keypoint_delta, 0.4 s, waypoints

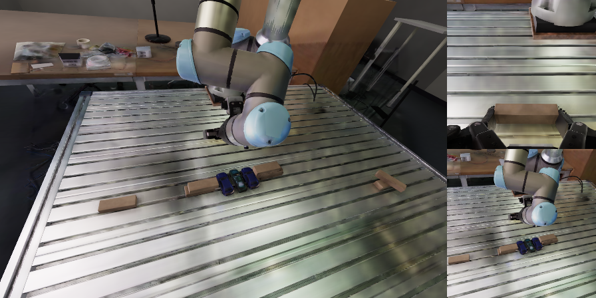R 40 399 453, -20 70 68, 96 1 28, 75. Camera 415, 9 72 69, 99 -12 0

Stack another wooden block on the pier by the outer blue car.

R496460497543514499466512477
